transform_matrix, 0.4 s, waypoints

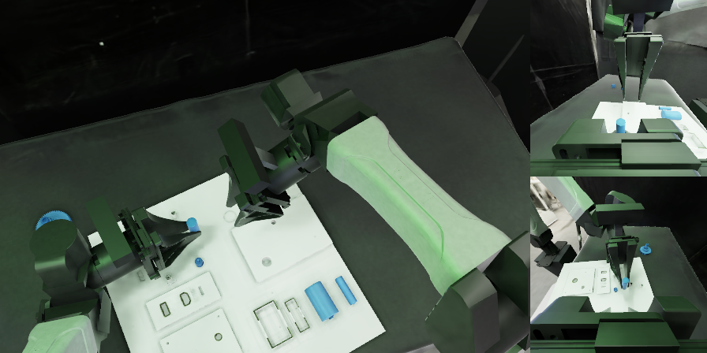R 400 -34 141, -6 82 -57, 100 7 -2, 32. L 410 43 96, 23 -97 -12, -97 -24 3, 14. Camera 166 9 772, 40 -15 -90, -32 -95 1
right matrix: -0.025 0.998 -0.064 0.400 0.566 0.066 0.822 -0.034 0.824 -0.016 -0.567 0.141; gripper: 0.032
left matrix: 0.058 -0.971 0.234 0.410 -0.105 -0.239 -0.965 0.043 0.993 0.032 -0.116 0.096; gripper: 0.014

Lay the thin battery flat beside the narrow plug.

right matrix: 0.229 0.913 0.338 0.350 0.560 -0.407 0.722 -0.082 0.796 0.024 -0.604 0.138
left matrix: 0.002 -0.872 0.489 0.419 -0.115 -0.486 -0.866 0.218 0.993 -0.055 -0.102 0.075; gripper: 0.010
